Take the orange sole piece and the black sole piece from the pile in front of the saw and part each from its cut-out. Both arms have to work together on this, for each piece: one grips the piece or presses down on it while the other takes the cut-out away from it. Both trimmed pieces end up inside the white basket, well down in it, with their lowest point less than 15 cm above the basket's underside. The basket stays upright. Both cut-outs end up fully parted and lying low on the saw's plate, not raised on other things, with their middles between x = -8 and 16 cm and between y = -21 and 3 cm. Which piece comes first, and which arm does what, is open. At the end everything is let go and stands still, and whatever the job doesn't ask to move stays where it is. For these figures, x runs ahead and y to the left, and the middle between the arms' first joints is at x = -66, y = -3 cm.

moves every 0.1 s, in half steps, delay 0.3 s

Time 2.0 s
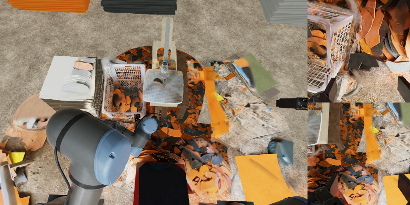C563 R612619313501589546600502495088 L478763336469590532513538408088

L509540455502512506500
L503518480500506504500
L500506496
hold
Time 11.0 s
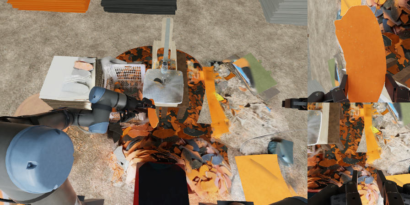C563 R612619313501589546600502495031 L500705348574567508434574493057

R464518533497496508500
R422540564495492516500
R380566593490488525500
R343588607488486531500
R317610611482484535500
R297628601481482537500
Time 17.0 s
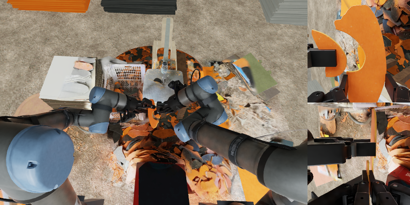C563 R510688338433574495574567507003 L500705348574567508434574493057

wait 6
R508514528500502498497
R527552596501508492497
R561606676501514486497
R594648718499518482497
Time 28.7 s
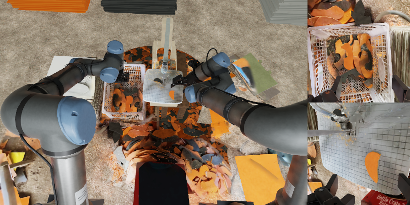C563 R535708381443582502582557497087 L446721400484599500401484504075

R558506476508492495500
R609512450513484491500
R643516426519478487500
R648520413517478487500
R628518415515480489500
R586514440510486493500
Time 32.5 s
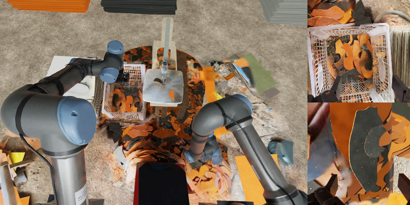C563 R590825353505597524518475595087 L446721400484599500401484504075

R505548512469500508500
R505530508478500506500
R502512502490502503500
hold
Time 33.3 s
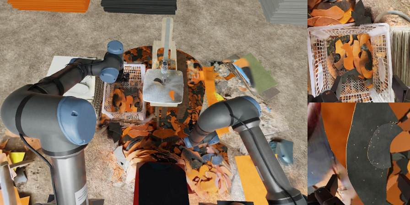C563 R591838355500600500519500598087 L446721400484599500401484504075

R500498500500500500462 L500500500500500500460
R500498500500500500463 L500500500500500500460
R500498500500500500479 L500500500500500500474
R500498502500500500492 L500500500500500500488
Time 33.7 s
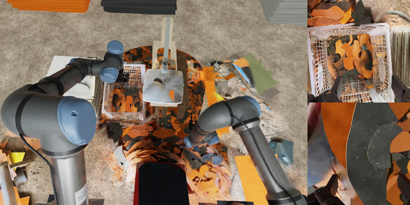C563 R591838355500600500519500598071 L446721400484599500401484504058

R500498502500500500492
R500498502500500500492
hold
hold
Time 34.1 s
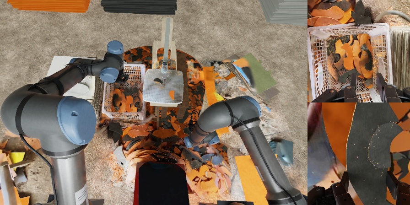C563 R591838355500600500519500598058 L446721400484599500401484504031

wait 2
R488488503500494502490
R458452507503484508490
R417398510503466518490
R376344505506450528490
R349302493510436533490
R333274468515428537490
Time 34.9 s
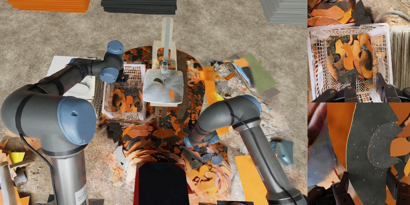C563 R585830356495600501510500599058 L446721400484599500401484504031

R331256440519422541490
R341254413519420543490
R362264392521422543490
R385288382523430538490
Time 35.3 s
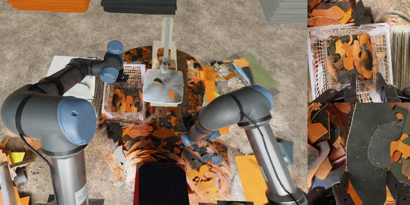C563 R556791352472596501468489594058 L446721400484599500401484504031

R413322384521440535490
R439366402516454527490
R465418436511470517490
R486466469505488508490
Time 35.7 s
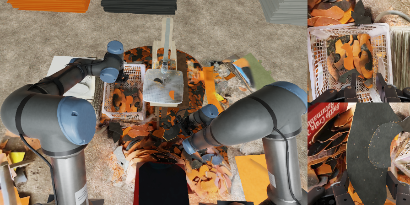C563 R534751331449586496436466568058 L446721400484599500401484504031

R497494492
hold
hold
hold
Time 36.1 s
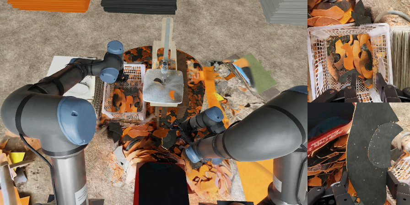C563 R530740324443582493431458558058 L446721400484599500401484504031

R482464533516494503490
R443372604553480510490
R413276661585470516490
R436326617563478512490
R461372571543488507490
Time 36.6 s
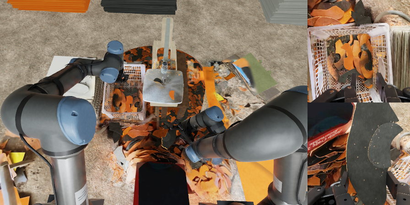C563 R527734330442581499429450551058 L446721400484599500401484504031

R486452525516496501490
R487460519512496501490
hold
hold
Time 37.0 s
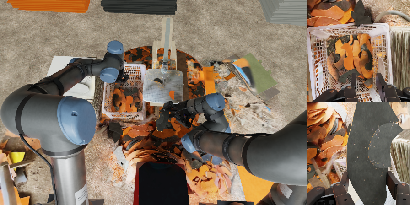C563 R517706348436574520429433522058 L446721400484599500401484504031

hold
hold
L506500496500500496500
L523500480497502490500
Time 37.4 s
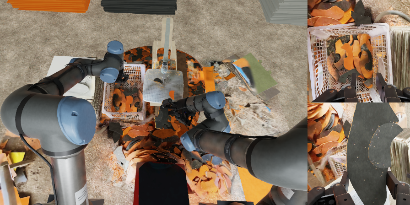C563 R517706348436575519429434522058 L446721400484599500401484504031

L545498459495506480500
L570492437492510471500
L590486417491512459500
L607478400491512453500
L616466389490512447500
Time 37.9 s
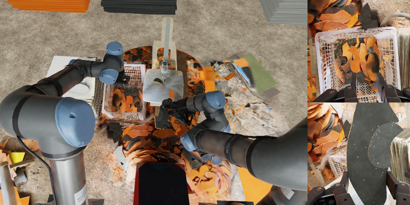C563 R517705348436575519429433522058 L453721393494600497400495507031

L622454381490514445500
L622444377490514441500
L616434377492512442500
L606428384494510442500
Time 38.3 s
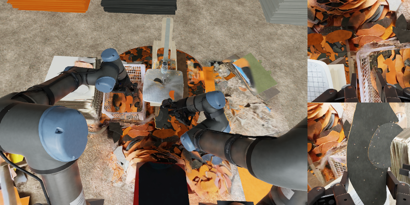C563 R517705348436575519429433522058 L473716374526596490405527514031

L595424395496508448500
L579428406499506452500
L563436423499504460500
L544450443500502470500
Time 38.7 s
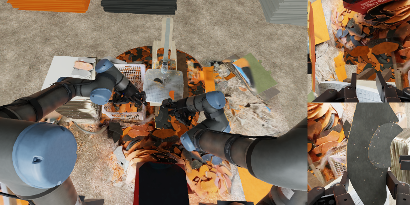C563 R517705348436575519429433522058 L493704352558580483422560518031

L526468466499502482500
L511484485499500492500
L504496496
hold
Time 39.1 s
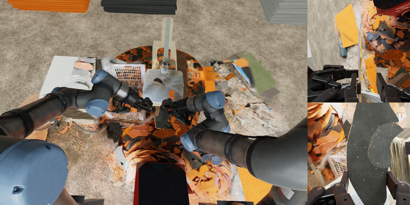C563 R517705348436575519429433522058 L503695341572566481436575519031

hold
hold
L518516497
L551550488
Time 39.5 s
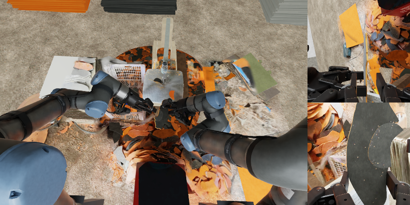C563 R517705348436575519429433522058 L503694340573566481437576519031

L565566481
L543546485
L512514495
hold
hold
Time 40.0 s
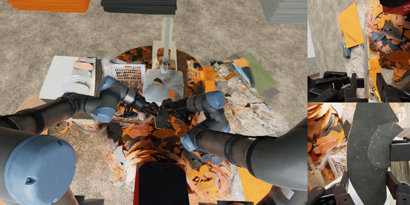C563 R517705348436575519429433522058 L512703338573566481437575519031

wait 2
L500502500500500500469
L500502500500500500470
L500502500500500500471
L500500500500500500486
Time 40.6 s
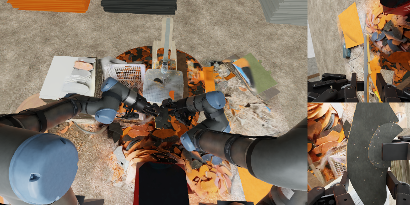C563 R517705348436575519429433522058 L512703338573566481437576519030

hold
hold
hold
hold
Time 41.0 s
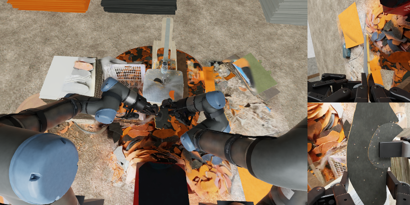C563 R517705348436575519429433522058 L512703338573566481437576519003

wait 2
L504496500510510495498
L508492497520518493498
L510488495527526488498
L510486495527526488498
L510486493527526486498
L510486493527524488498
L510484493525524488498
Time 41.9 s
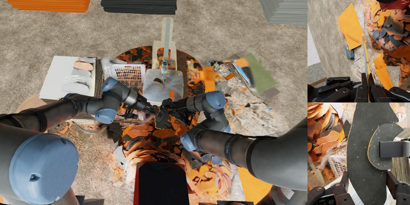C563 R517705348436575519429433522058 L513702337574564480446575537003

L510484493525522490498
L512484493516514493498
L514482495508506497498
L508488497
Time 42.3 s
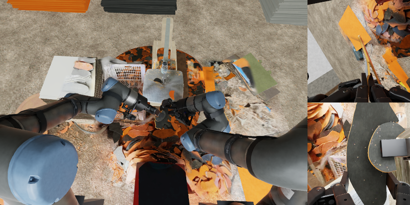C563 R517705348436575519429433522058 L514699336576562478458571556003

L504492500
hold
hold
hold
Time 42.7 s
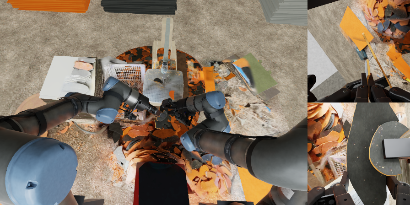C563 R517705348436575519429433522058 L516698335576561478460570559003

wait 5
L482486507
L447458520
L414430526
L419434522
L455464509
L486492503
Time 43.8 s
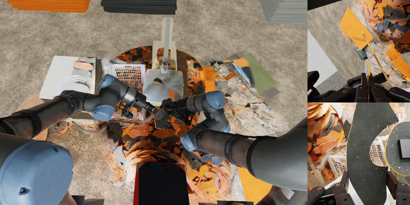C563 R517705348436575519429433522058 L508691338576562478460570560003

hold
hold
hold
L500504504498498500498
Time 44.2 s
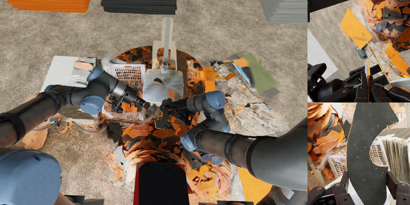C563 R517705348436575519429433522058 L503686339576562479460570560003

L499512516494494504498
L500524534491490511498
L500536554487484515498
L501546568485478519498
L500554578483472521498
L500560586482468523498
L501566592482466523498
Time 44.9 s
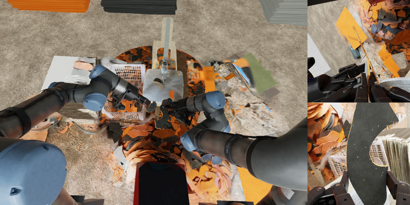C563 R517705348436575519429433522058 L502692348573566481449570550003

L501568594484464523498
L500568590485464521498
L502564584487464519498
L501558576487466515498
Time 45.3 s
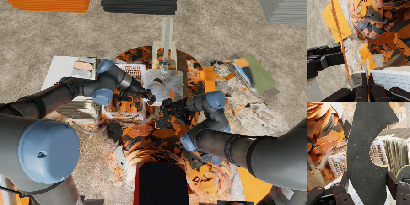C563 R517705348436575519429433522058 L502703364565575488431565530003

L503550564491470513498
L501540548493476509498
L502526528496486504498
L501512512498494502498
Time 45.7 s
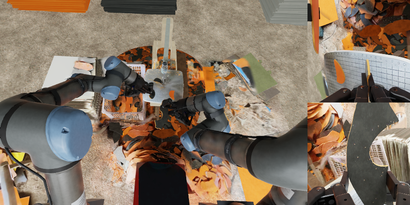C563 R517705348436575519429433522058 L502713379559581496420559509003

L500504502
hold
hold
hold
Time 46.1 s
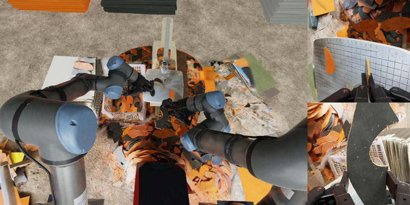C563 R517705348436575519429433522058 L502716382557582498418557503003

L500498500500500500528
L500496500500500500528
L496486500500500500528
L494476500500500500515
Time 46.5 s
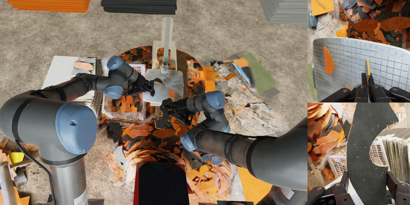C563 R517705348436575519429433522058 L502716382557582498418557503003

L490468503
L488466503
L488466503
L488464501
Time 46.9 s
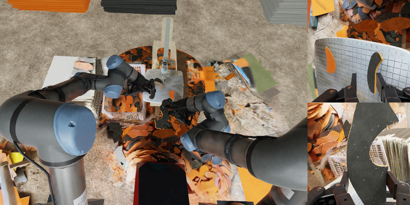C563 R517705348436575519429433522058 L502714382557582498418557503031

L492476501
L496486502
hold
hold
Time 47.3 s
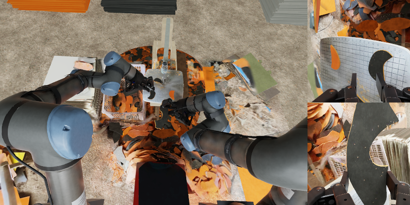C563 R517705348436575519429433522058 L500708382557582498418557503031

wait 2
L500492478498504496500
L503476424495514490500
L503456351491528483500
L506442299490534475500
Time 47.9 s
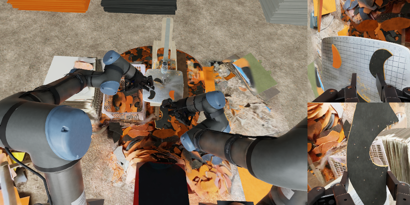C563 R517705348436575519429433522058 L500708382557582497418557503031

L507438285490534469500
L506446309492528471500
L505462369494518478500
L502482440499508490500
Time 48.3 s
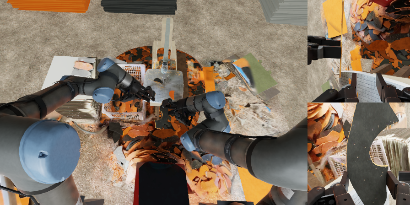C563 R517705348436575519429433522058 L501699350567572481429569514031

L499496484
hold
hold
hold
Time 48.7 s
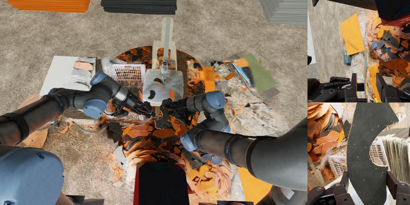C563 R517705348436575519429433522058 L501694334571565474437576518031

hold
L514514497
L545546487
L572574473
L568572469500502500500
L537538481
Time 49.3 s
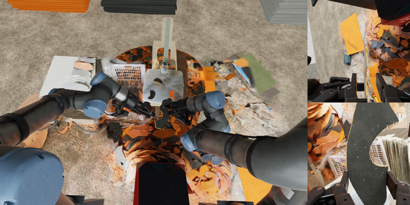C563 R517705348436575519429433522058 L504696334571566475437575519031

L512512493
L500502500
hold
hold
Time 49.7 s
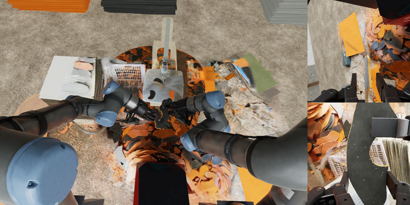C563 R517705348436575519429433522058 L512705330571566474437575519031

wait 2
L500500500500500498470
L500500500502502498470
L500502500502502498471
L500502498502502500486
hold
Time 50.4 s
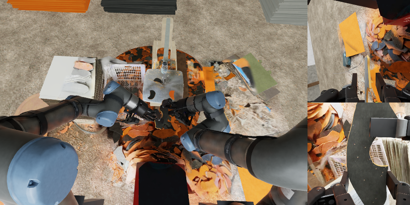C563 R517705348436575519429433522058 L512705330571565474438576519014

hold
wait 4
R502498500502500500521
R504494500502500500521
R510486497502500500521
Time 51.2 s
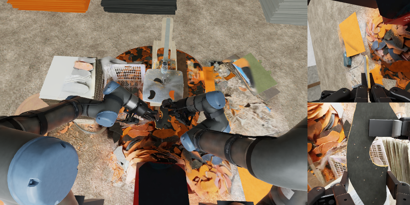C563 R517706348436575519429434522058 L512705330571565474438576521004

R516482495500500500512
R522478492
R522478492
R522476492
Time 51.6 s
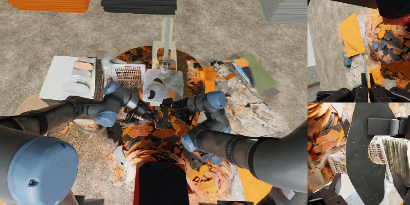C563 R518704347436574520429433521079 L512705330571565474438576521004

R522476492
R514484495
R506494496
hold
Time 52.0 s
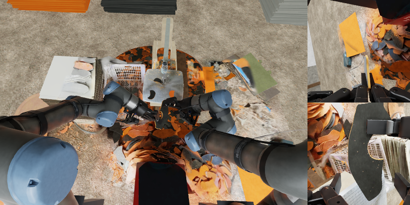C563 R522699346436574520429433521079 L512705330571565474438576521004

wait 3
L493502513500498504497
L471508544505496516497
L438514591512492531497
L405514631519488547497
L377506659524482554497
